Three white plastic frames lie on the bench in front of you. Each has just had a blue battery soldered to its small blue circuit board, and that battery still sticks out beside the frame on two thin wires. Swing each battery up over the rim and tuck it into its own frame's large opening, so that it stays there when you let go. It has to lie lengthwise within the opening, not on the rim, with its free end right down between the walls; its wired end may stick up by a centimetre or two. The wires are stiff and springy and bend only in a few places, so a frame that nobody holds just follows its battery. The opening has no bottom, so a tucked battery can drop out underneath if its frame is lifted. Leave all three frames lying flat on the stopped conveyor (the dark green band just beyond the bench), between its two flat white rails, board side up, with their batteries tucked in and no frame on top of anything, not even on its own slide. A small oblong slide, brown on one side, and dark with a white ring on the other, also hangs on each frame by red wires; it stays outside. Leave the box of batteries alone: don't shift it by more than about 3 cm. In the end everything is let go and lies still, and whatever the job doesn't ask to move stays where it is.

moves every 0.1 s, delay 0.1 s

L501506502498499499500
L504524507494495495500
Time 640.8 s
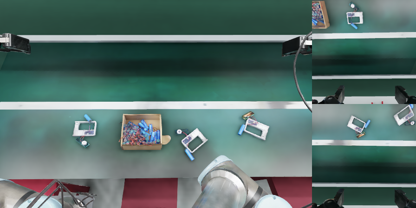C562 R591614344500587549400500500087 L410611344502585552400501502087

L508551513487489489500
L510583519479480482500
L510614520470471474500
L508640516463462468500
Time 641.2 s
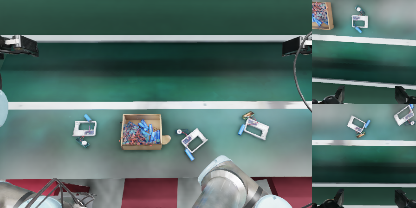C562 R591614344500587549400500500087 L411622347505590544401509494087

L505615510469468473500
L501626501465462470500
L499632491461456466500
L498606489468464473500
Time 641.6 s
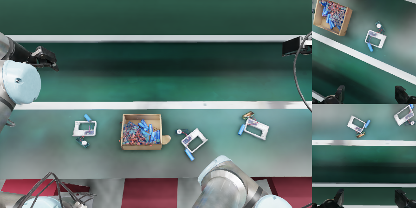C562 R591614344500587549400500500087 L413652350519596521412527461087

L497613480464457469500
L497611471461453466500
L498612463457447463500
L500604458456446462500
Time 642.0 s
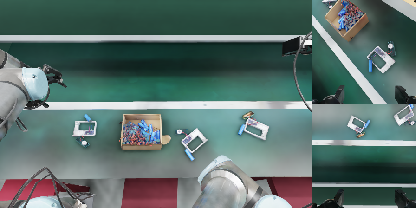C562 R591614344500587549400500500087 L412680346541591503440529425087

L501589457459448464500
L502569462465456469500
L502548471474466477500
L502529481483478485500
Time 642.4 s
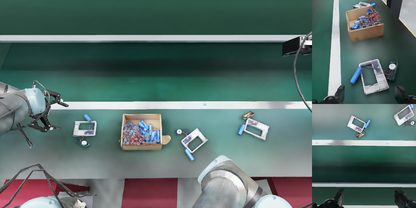C562 R591614344500587549400500500087 L413703337567575498485511402087

L501516489490487491500
L501508494495494495500
L500504497497497498500
L500502499
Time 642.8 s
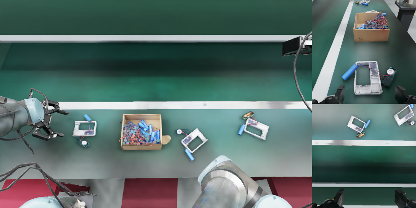C562 R591614344500587549400500500087 L413708333574567500500501400087

hold
hold
hold
hold
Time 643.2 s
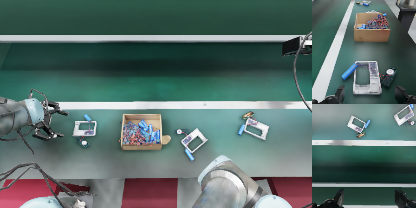C562 R591614344500587549400500500087 L413709333574567500501500400087

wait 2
L504504500501500500492
L507509500501500500492
L510514501500500500492
L512518501
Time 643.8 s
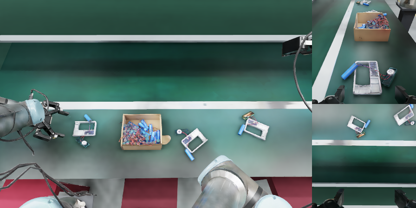C562 R591614344500587549400500500087 L413709333574567501501500400084

L513519501
L514520501
L513518501
L510517501
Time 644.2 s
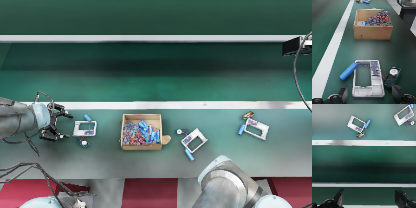C562 R591614344500587549400500500087 L416714333574567500501500400079

L506516500
L504512500
L502509500
L501505500501499500471
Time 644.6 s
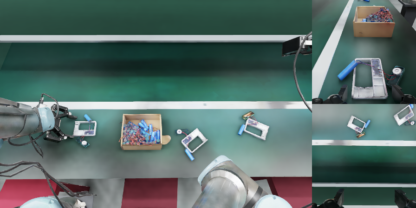C562 R591614344500587549400500500087 L418718333574567500501499400079

L501503500501499500471
L500501500501499500471
hold
L500497500500500500486
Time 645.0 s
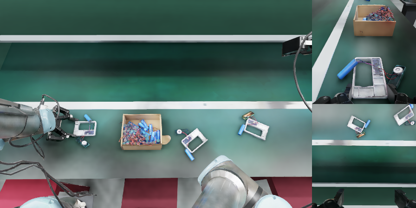C562 R591614344500587549400500500087 L418719333574567501501500400063

L500495500500500500487
L500482500500500500487
L500470500500500500487
L500460501
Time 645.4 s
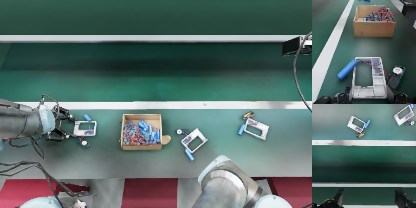C562 R591614344500587549400500500087 L419717333574567501502500400063

L500453501
L500462501
L500473500
L500484500
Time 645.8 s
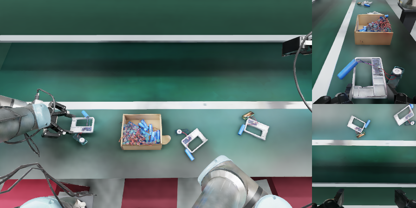C562 R591614344500587549400500500087 L418708333574567501502500400063

L500491500
L500495500
L500497501
L500498501
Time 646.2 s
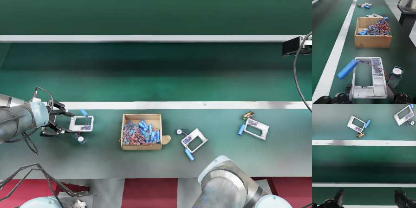C562 R591614344500587549400500500087 L419705333574567501502500400063

hold
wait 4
L501501508
L504503531499498501490
L510506564499495501490
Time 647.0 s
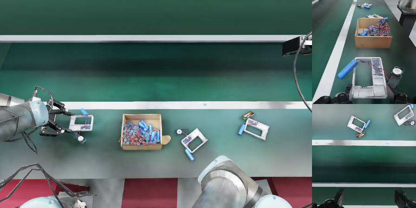C562 R591614344500587549400500500087 L419705334574567501502500400063

L520510597498492502490
L532514624498490502490
L529513603499492501490
L539516609499491500490
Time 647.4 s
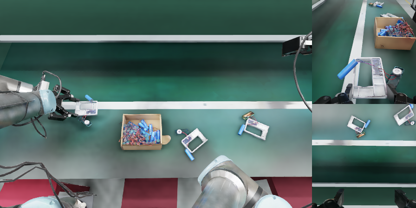C562 R591614344500587549400500500087 L422706354573568505507499400063

L547519605499491499490
L551520600499491498490
L546518581499493498490
L533514555499495498490
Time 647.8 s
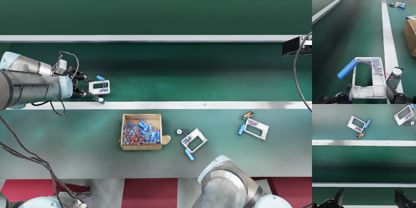C562 R591614344500587549400500500087 L431710380573568509514498401063

L521509532499497499490
L511505517
L505503508
L502502504
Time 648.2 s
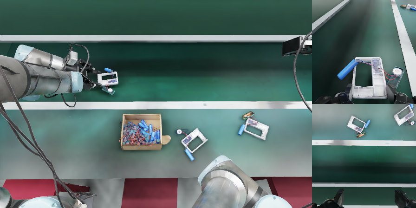C562 R591614344500587549400500500087 L438713390573567511517498402063

L501502502
hold
hold
hold
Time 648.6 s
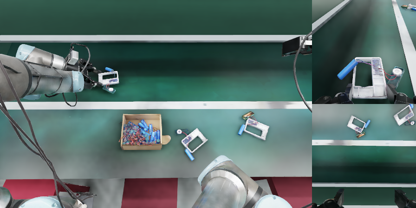C562 R591614344500587549400500500087 L438713391573567511518497402063

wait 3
L500502499
L500505499
L500507499
L500508499
L500509499
L500508499
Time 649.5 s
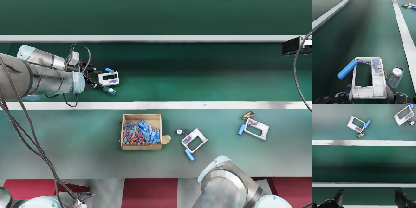C562 R591614344500587549400500500087 L438715391573567511518497402063

L500508499
L500507499
L500507500
L500506500
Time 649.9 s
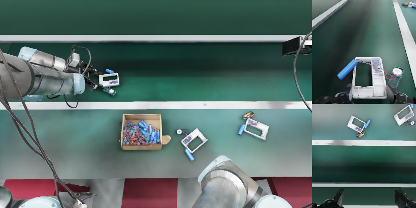C562 R591614344500587549400500500087 L438716391573567511518497402063

L500505500
L500505500
L500504500
L500504500
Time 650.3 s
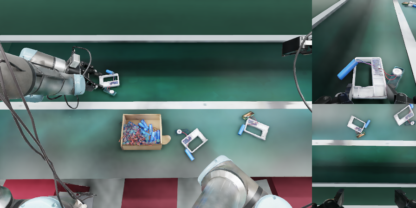C562 R591614344500587549400500500087 L438718391573567511518497402063

L500504500
L500505500
L500505500
L500505499
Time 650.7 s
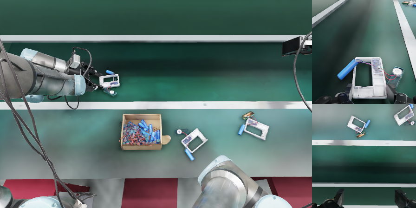C562 R591614344500587549400500500087 L438719391573567511518497402063

L500504499
L500504499
L500503499
L500502500
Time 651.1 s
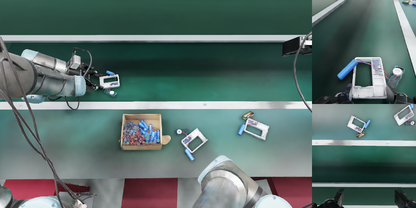C562 R591614344500587549400500500087 L438720391573567511518497402063

hold
hold
hold
hold
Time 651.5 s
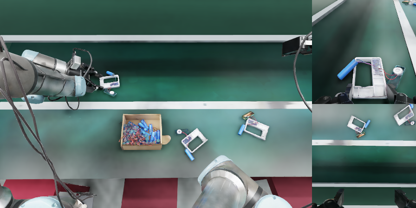C562 R591614344500587549400500500087 L438720391573567511518497402063

hold
R499503502500499500500
R494510508498496499500
R487522516496491499500
R476537526493486498500
R462553535491481496500
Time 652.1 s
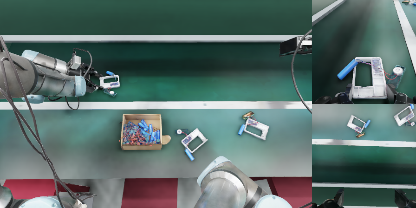C562 R589616346499588547400501497087 L438720391573567511518497402063

R446568541489476495500
R429582544488471493500
R412593541487468491500
R427574530490474492500
